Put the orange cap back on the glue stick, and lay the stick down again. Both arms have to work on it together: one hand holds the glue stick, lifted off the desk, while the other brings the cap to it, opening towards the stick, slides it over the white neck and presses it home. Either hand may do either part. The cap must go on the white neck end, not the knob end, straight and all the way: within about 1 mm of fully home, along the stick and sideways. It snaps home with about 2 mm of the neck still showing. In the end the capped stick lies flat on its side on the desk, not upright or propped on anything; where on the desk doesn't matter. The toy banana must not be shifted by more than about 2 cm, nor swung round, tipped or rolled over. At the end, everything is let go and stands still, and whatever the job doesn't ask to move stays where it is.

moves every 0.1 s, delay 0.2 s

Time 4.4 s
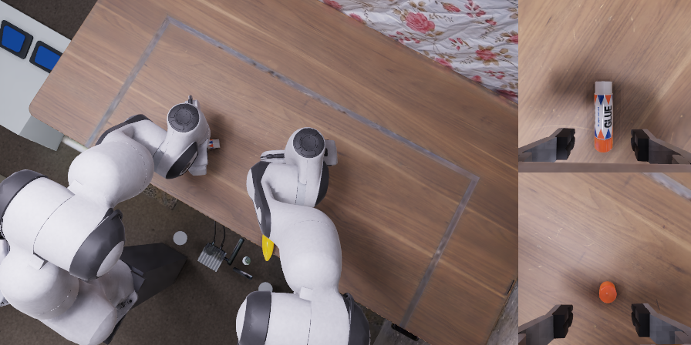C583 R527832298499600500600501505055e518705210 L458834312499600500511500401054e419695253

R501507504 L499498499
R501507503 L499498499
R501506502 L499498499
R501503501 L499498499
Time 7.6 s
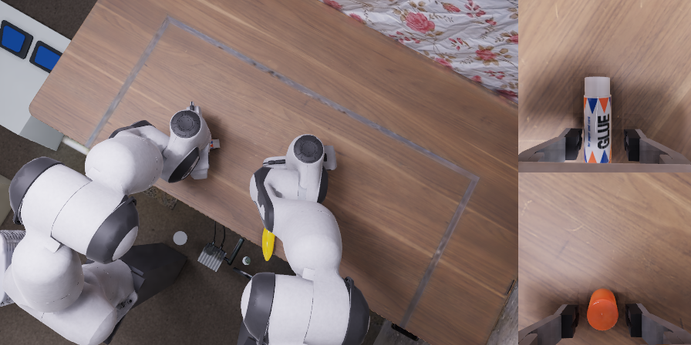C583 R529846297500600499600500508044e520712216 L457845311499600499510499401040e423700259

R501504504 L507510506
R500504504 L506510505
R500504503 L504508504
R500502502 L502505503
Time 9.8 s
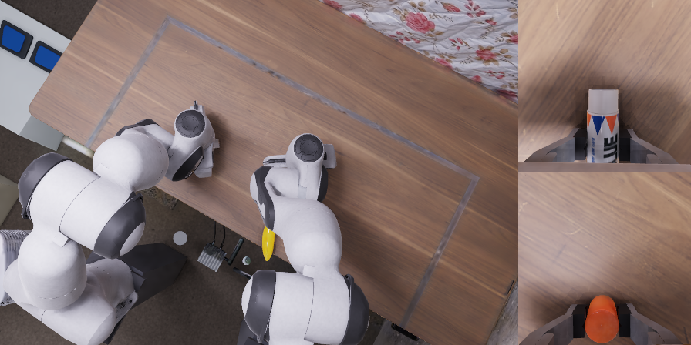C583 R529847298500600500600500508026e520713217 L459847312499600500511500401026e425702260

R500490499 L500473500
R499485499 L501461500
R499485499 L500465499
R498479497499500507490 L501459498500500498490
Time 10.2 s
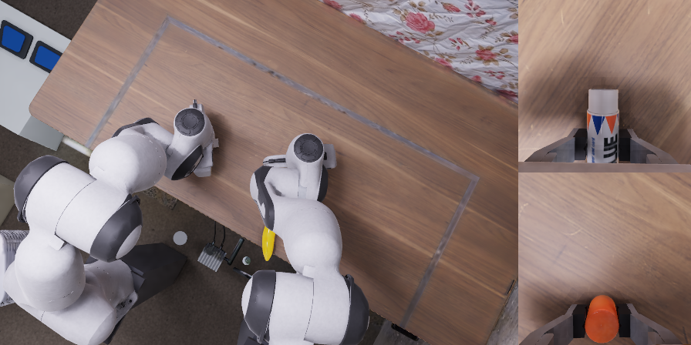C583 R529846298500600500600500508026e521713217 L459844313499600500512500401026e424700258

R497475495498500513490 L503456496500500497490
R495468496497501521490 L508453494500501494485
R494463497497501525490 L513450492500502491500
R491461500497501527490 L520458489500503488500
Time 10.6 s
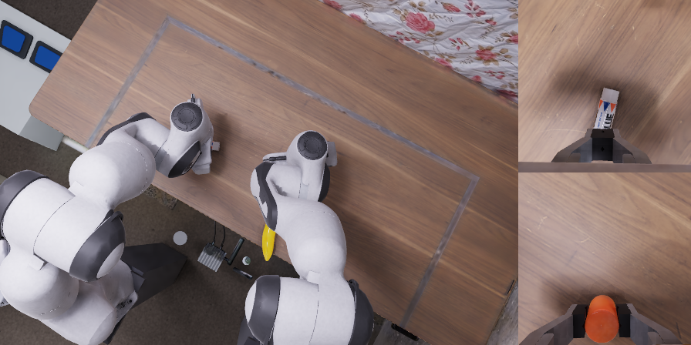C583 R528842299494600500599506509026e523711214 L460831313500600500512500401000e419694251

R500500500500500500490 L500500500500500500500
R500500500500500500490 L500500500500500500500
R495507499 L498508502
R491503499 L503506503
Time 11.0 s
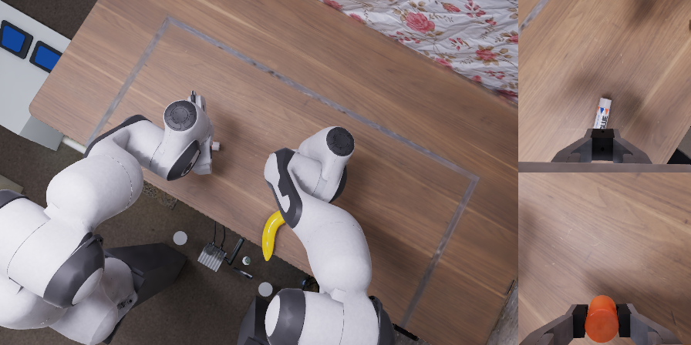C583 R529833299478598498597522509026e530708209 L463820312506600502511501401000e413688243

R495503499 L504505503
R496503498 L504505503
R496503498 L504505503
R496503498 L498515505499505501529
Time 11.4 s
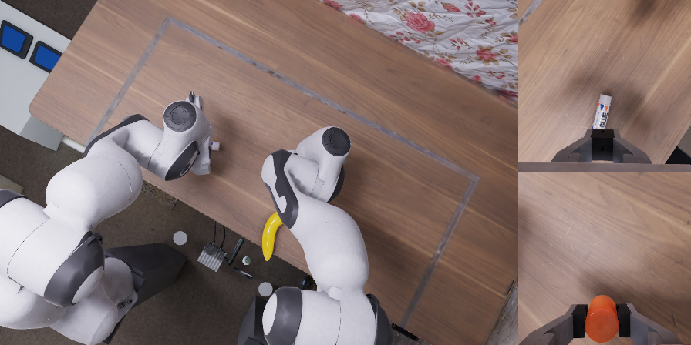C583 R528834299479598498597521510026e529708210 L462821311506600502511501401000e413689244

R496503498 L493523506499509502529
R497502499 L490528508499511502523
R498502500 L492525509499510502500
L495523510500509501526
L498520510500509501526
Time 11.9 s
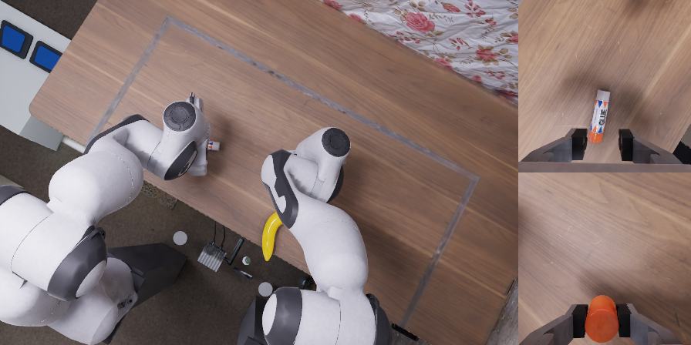C583 R527834298478598498597522509026e529708210 L459826311503600499504499400030e414690247

L500518510501508501516
L500517510501507501500
L501516510501507501500
L500516510501507501500
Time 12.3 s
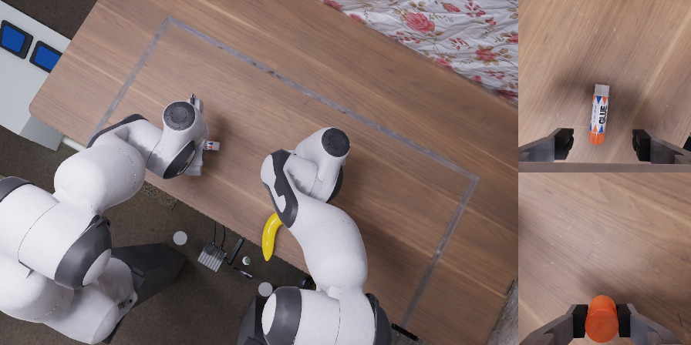C583 R527835298478598498597522508026e529708210 L458829311502600498498498400057e415692250

L500516510501506501500
L500515510501506500500
L501512509501505500500
L501509509501504500500
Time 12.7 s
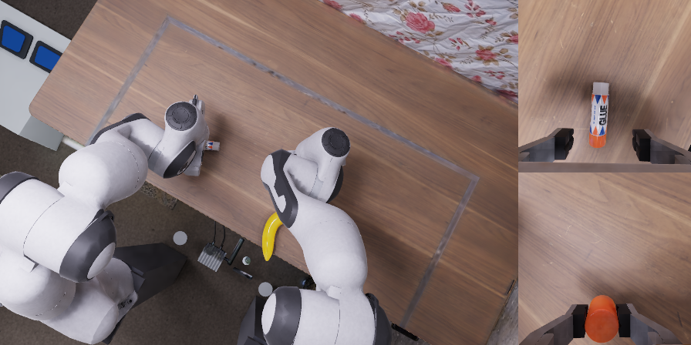C583 R527835298478598498597522508026e529708210 L457832312500600498493498400057e416693252

L502507509
L502506509
L502505509
L501506508
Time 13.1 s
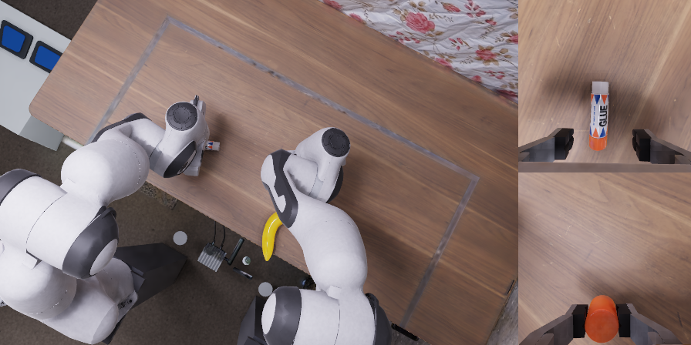C583 R527835298478598498597522508026e529708210 L457834312500600498491498400057e417694253

L501505507
L501505505
L501503502
hold
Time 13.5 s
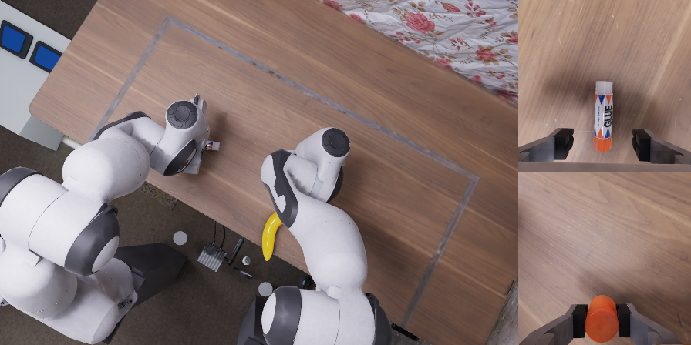C583 R527835298478598498597522508026e529708210 L457834313500600499490499401057e417695254

hold
L501498499
L501498499
L500498499
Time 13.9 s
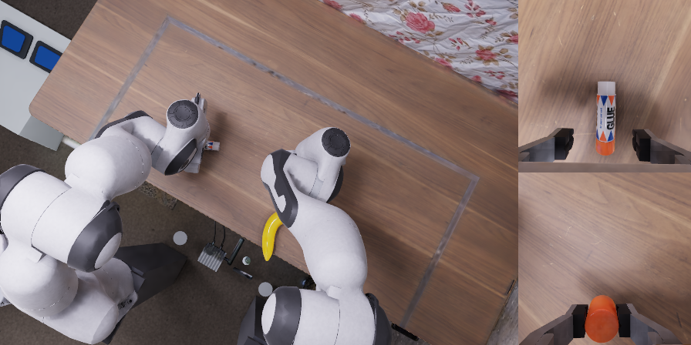C583 R528835298478598498597522508026e529708210 L458835314500600499489499401057e418696255

L500498499
L500498499
L500498499
L500498499
L500498499
L501503498
L503508497
L503515496501500500493
L503521496501500500493
L502525496
L501523496
L501521498500498501496
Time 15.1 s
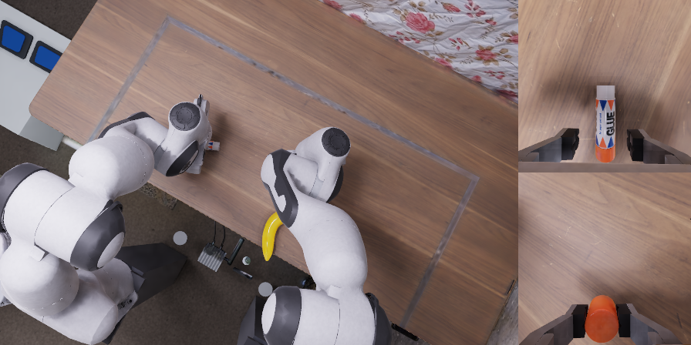C583 R528835298478598498597522508026e529709210 L459837314501600500487500401047e419697256

L501517500
L501516501
L502515502501498500506
L502513502
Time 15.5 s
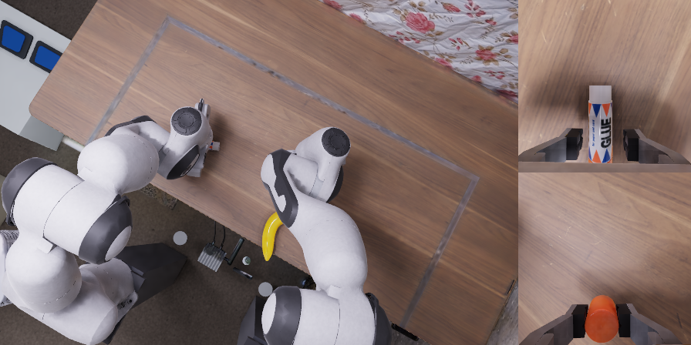C583 R528835298478598498597522508026e529709210 L459842312500600500487500401040e421699259

L502513502
L502513502
L502511502
L502510503
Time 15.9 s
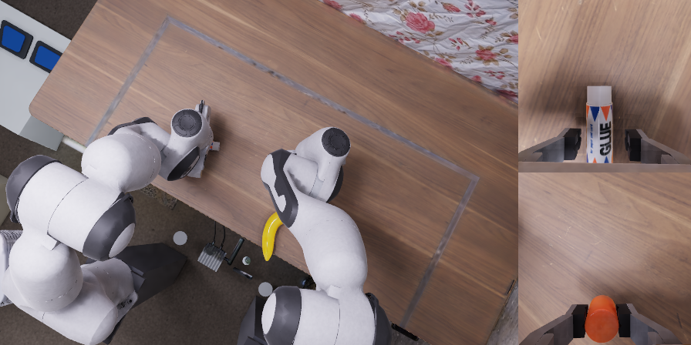C583 R528835298478598498597522508026e529709210 L459844312500600500487501401042e422700260

L501508503
L501507502
L501507502
L501507502
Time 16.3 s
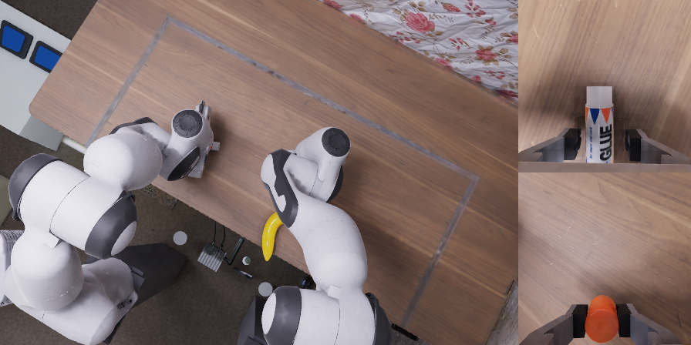C583 R528835298478598498597522508026e529709210 L459845312500600500487500401042e423701260

L501506502
L501505501
L501503501
hold
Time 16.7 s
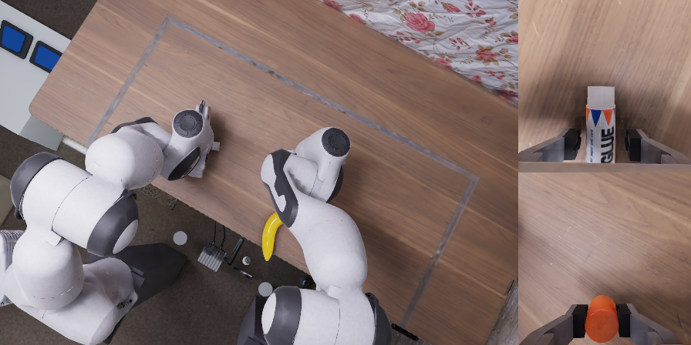C583 R528835298478598498597522508026e529709210 L459846313500600501488501401042e423702261

hold
hold
L499498499
L499498499
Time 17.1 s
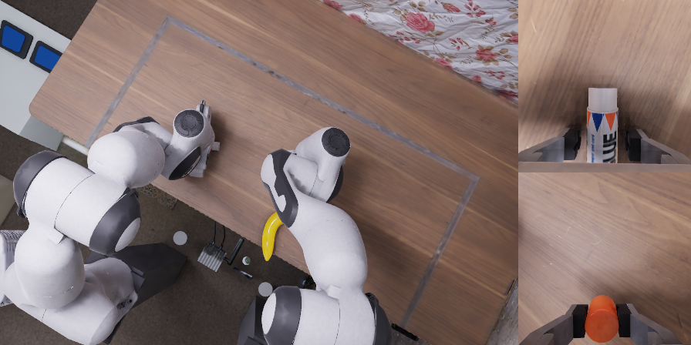C583 R528835298478598498597522508026e529709210 L459847313500600501489501401042e424703262

L499498499
L499498499
L499498499
L499498499
L499498499
L499498499500500500460
L499498499500500500460
L499498499500500500473
L500498499500500500475
L500498499500500500475
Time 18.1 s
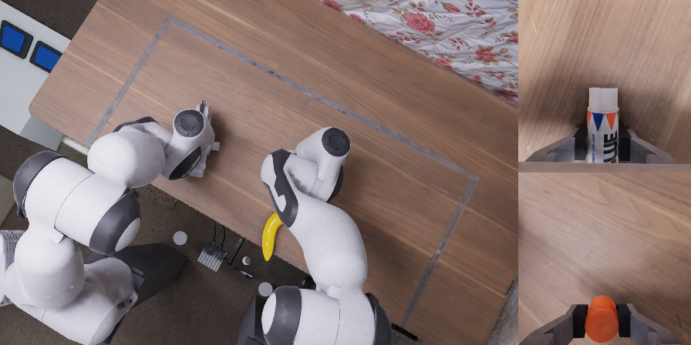C583 R528835298478598498597522508026e529709210 L459847313500600501489501401026e423703262

L500498499500500500475
R500498500 L499492499
R499496500 L499487499
R498491500 L499473498
R497487500500500502490 L499461497
R497487499 L499464496
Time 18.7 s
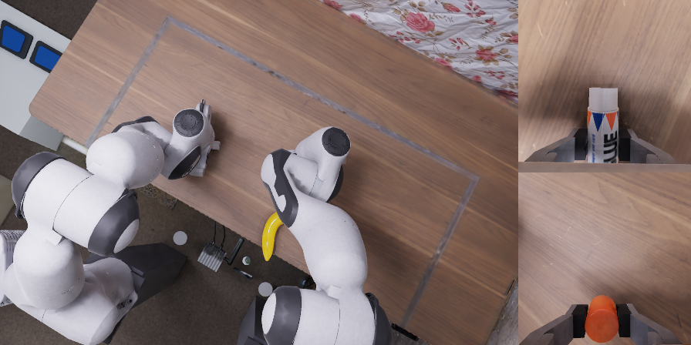C583 R528835298478598498597522508026e529709210 L460845313501600501489501401026e423701261

R494481499500501508490 L500459494498500499490
R492475498501502513490 L501457492
R494476498501501513490 L501466492497500498490
R493472498502502517490 L506463491497500494490
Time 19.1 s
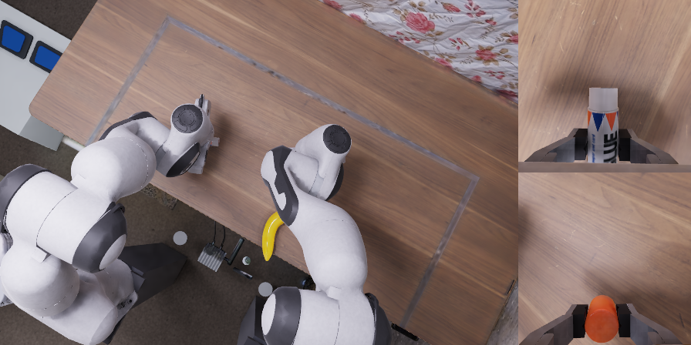C583 R525832299473596497596528506026e529708209 L460833314500600502488502401026e418695253

R489470499502502521490 L511460490497500491490
R482469500502502524490 L518464487497501488490
R480468502502503526490 L523467485497501487490
R477471503503503526490 L523478485497501488490
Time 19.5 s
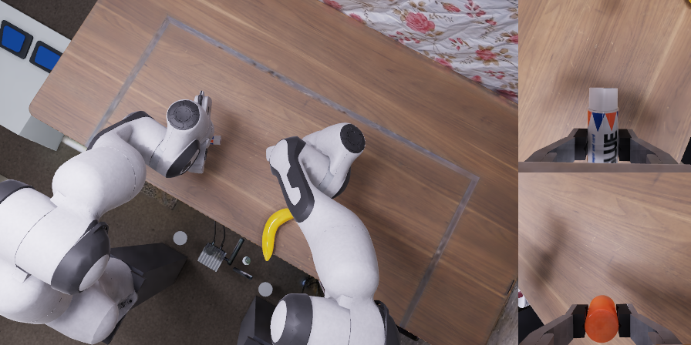C583 R522826300457590499590543503026e533707207 L463823313505600501489502401026e414690247

R475474505503503527490 L522486485496501489490
R473479506503503527490 L516494489497501491490
R472483508503503528490 L511498492497501493490
R471487509503504528490 L505500496498501495490
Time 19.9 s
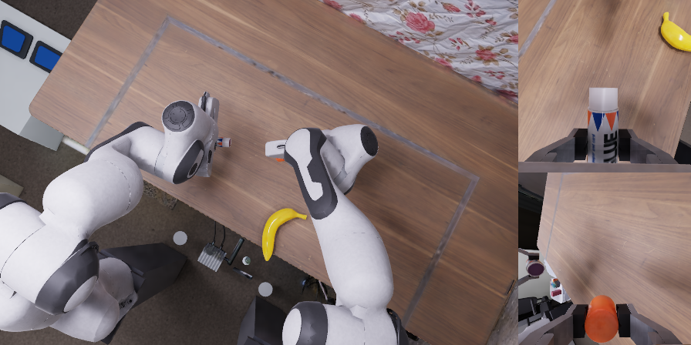C583 R514816301435576501576565499026e537707204 L470816309517599500489502401026e412687242

R471489509503504528490 L502500498499501496490
R470491509503504528490 L501500499499501497490
R471492509503504528490
R480495507503503520490
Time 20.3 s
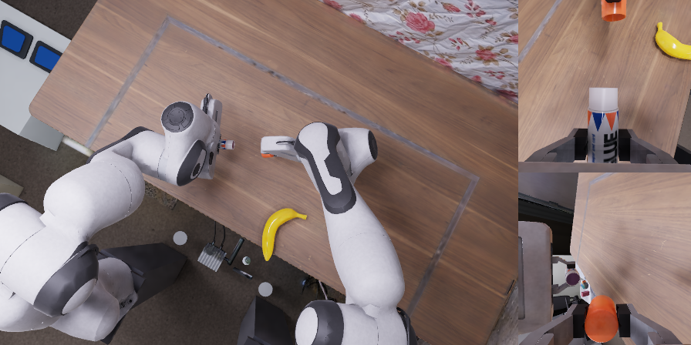C583 R505812303417555505555583497026e542711204 L472816308520598498489501401026e412687241

R483496506503503518490
R485496506503504517490
R487495505504503515490
R488497504504502512490
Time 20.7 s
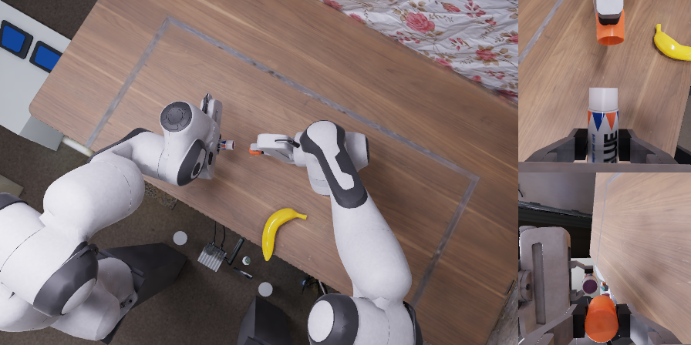C583 R497811304407537508537593495026e547717206 L472815307521598498488500401026e412687241

R490498504503502509490
R491497503503502508490
R493497503503502506490
R493497502503501504490
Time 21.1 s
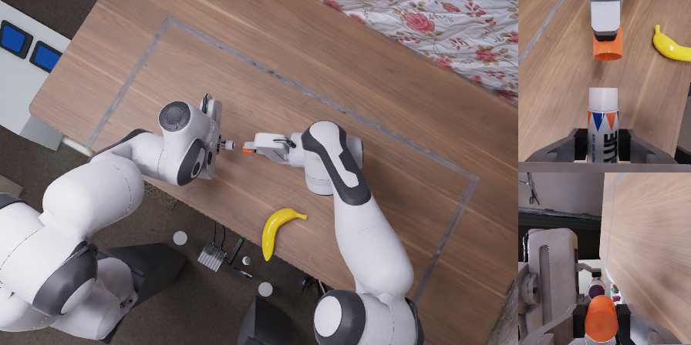C583 R493811305404527510527596495026e550721207 L472815307522597497488500401026e412687241

R493498502503501503490
R495498502503501502490
R495499502503501502490
R496499502503501501490
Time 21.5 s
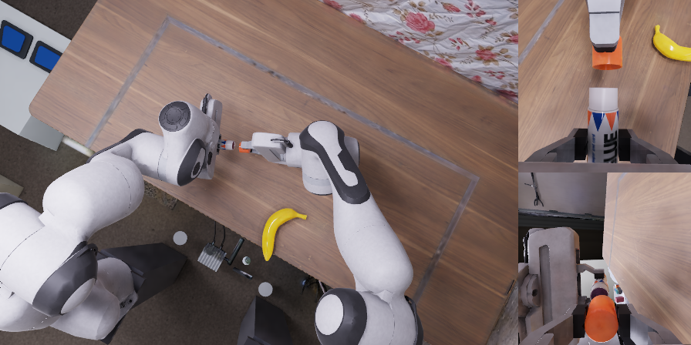C583 R490810306403524510524597495026e550722208 L472815307522597497488500401026e412687241

R497500502503501501490
R498500502503502501490
R498500502503502501490
R498500502503502501490
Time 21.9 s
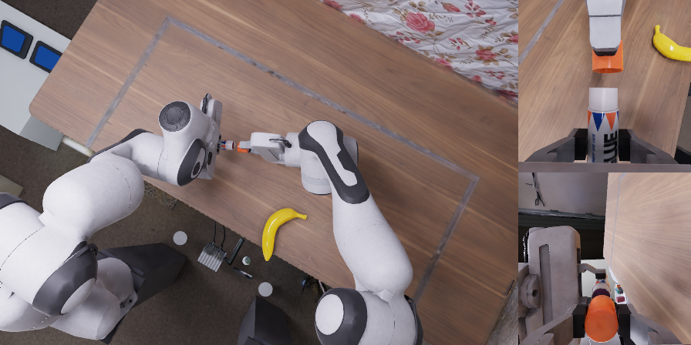C583 R490810306403523510523597495026e550722208 L472815307522597497488500401026e412687241

R499500502503501500490
hold
hold
hold
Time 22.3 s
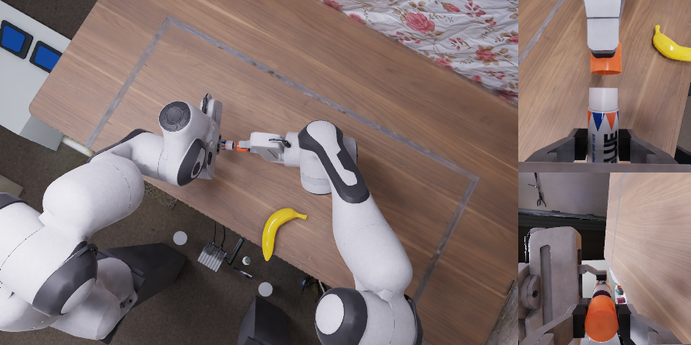C583 R489810306403523511523597496026e550723208 L472815307522597497488500401026e412687241

hold
hold
hold
R499500498
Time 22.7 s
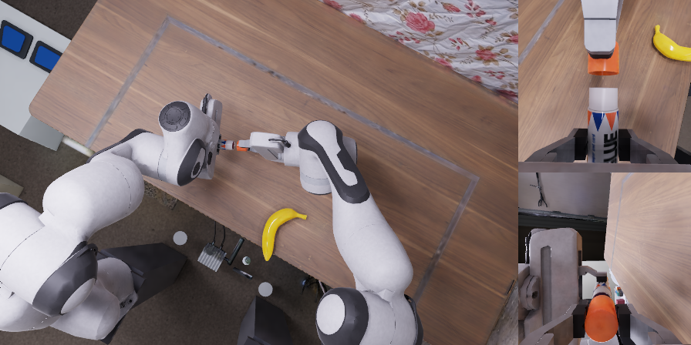C583 R489810307403523512523597498026e550723208 L472815307522597498488500401026e412687241

R499501498
R499501498
R499501498
R499501498
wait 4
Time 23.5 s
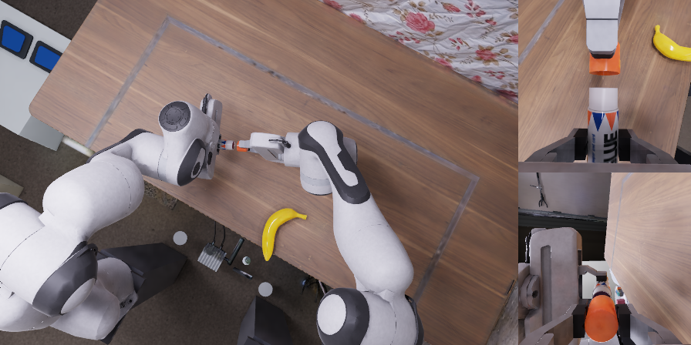C583 R489810306403522512522597497026e551723208 L472815307522597498488500401026e412687241

hold
R498500501
R496501503
R494502503
R493502503
R491503503
R489504503
R488504503
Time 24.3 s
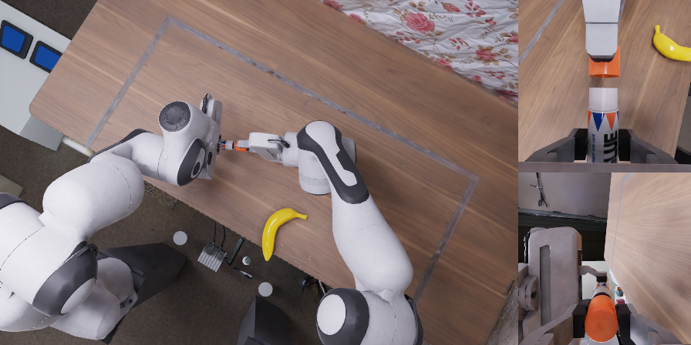C583 R488810306403523512523597498026e551723208 L472815307522597498488500401026e412687241

R488504504
R488504503 L502500501
R488504503 L504499501
R488504503500500502490 L506499501
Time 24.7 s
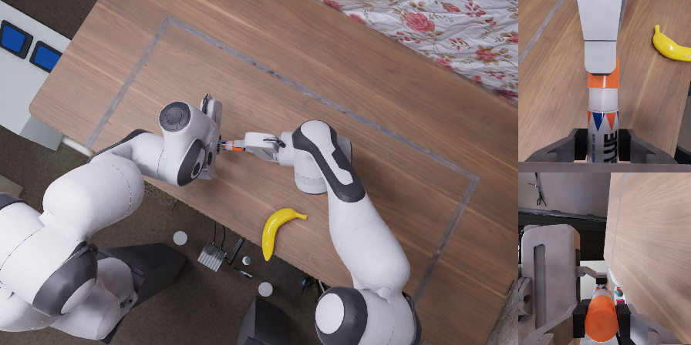C583 R486811307403523511523597498026e550723209 L472816307522597497488500401026e412687241

R488504504 L507498501
R488504504 L509498501
R487504504 L511498500
R485504504 L512497500
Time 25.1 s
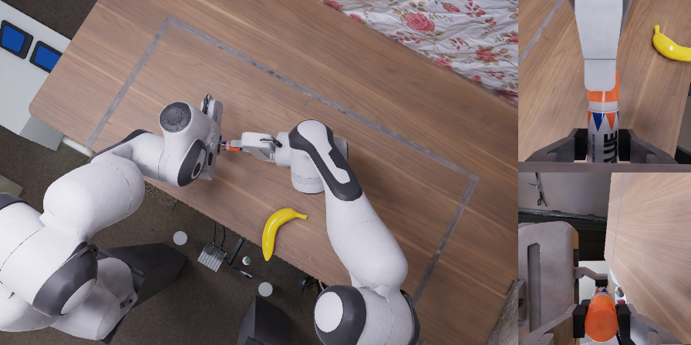C583 R484811307403522512522597498026e550724210 L473816307522597498488500401026e412687241

R484505504 L514497500
R484505504 L514497500
R484505504 L514497499
R485504503 L515497499
R485504503 L515496499
R486504503 L515496500
R488503503 L514496500
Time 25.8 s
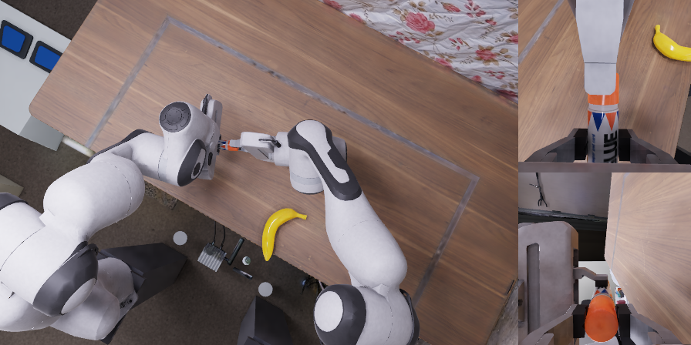C583 R483812307403522512522597498026e550724210 L472816307522598498489500401026e412687241

R488503503 L514496500
R488503503 L514496500
R488503503 L514496500
R488503503 L514496500
R488503503 L514496500
R488503503 L514496500
R488503503 L514496500
R488503503 L514496500
R488503503 L514496500
R494502503 L507498501
R500500502 L501499501
L501499501
R501500502 L500499501
R501500502499500501521
R501500502499500501521
R501500502499500501520
R501500502
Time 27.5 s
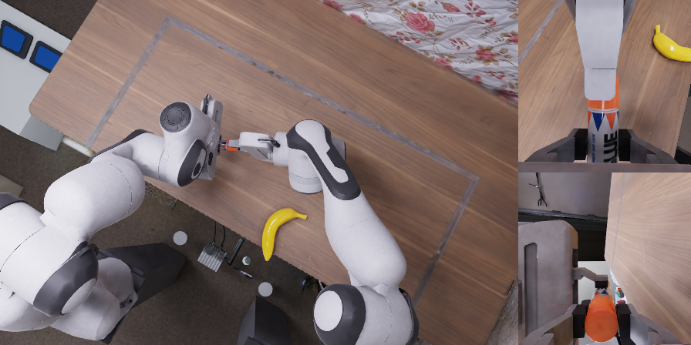C583 R482812307403522512522598498035e549724210 L473816307522598498489500401026e412687241

R503499502 L499500502
R504499502 L498500502
R504499502 L498500502
R503499502 L498500502
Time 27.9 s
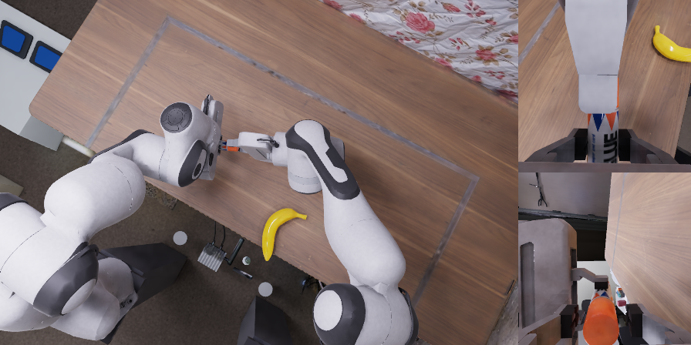C583 R482812307403522512522598497044e549725210 L473816307522597498488500401026e412687241

R502498502 L498500502
R500499501
R505498500
R509498499
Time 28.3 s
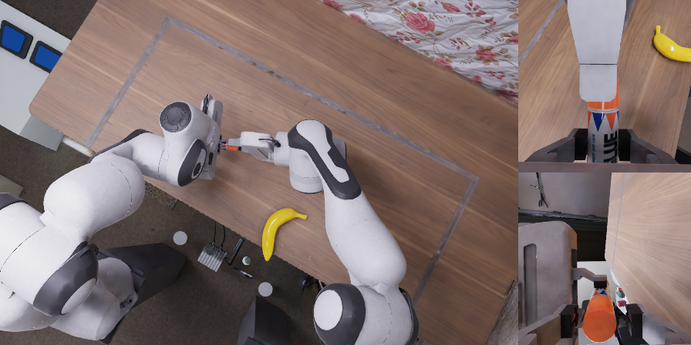C583 R483812307403521512521598497044e549725210 L473816307522597498489500401026e412687241

R523494497
R535490495
R532490495
R537487492 L500505500500500501490
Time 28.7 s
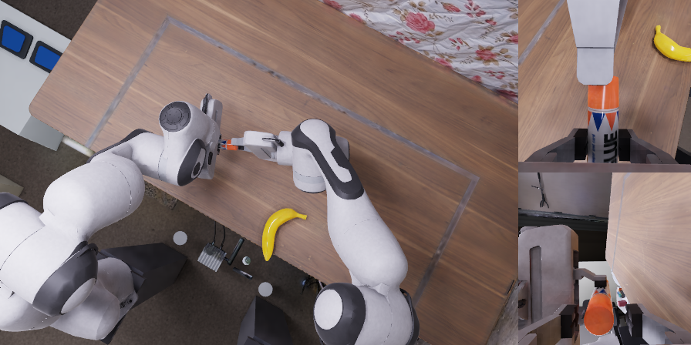C583 R487811308403520512520598497044e550725210 L472815308522597498488500401026e412687241

R539484490499498497500 L500510500500500503490
R536485489499497497500 L500512500500500503490
R537483488499497496500 L499526501501500507490
R538483488499498496500 L499538502501499511490
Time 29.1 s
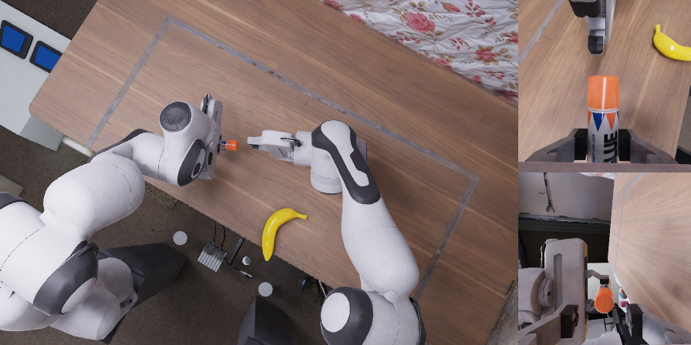C583 R496809308403518514517598498044e553724207 L472816307522598497488500401026e412688242

R528487489498498496500 L501535502501498510490
R521490489498498496500 L503541502502498510490
R514493490498497496500 L504542503502499511490
R509495490498497496500 L503537504502499510490
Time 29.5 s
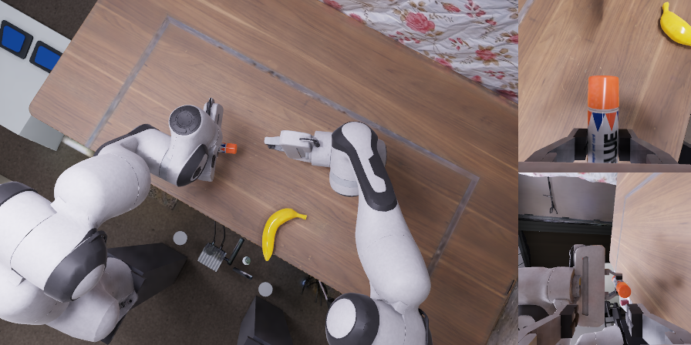C583 R506804307402517514517599498044e555722204 L471824307513599497487499401026e415690247

R506496491498497496500 L503535504502499508490
R505498491498498496500 L503531505503499506490
R504498491498498495500 L502528505503499506490
R504499491498498495500 L501522504503498505490
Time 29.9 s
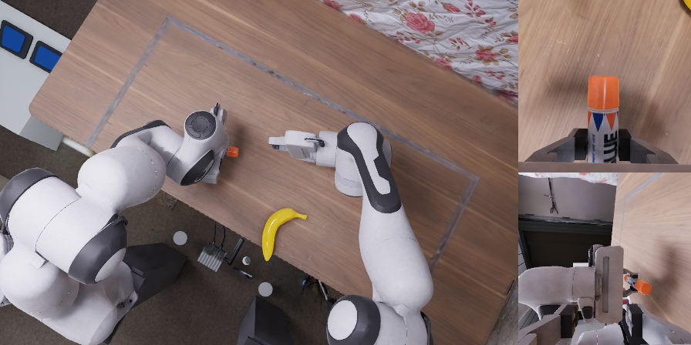C583 R508803307402517514517599499044e555722203 L471834307505600498487498401026e422696253

R504499491498498495500 L502519504502499503490
R504499491498498496500 L502515503502499502490
R503498492498498496500 L501513503
R502499493 L501513503502499501490
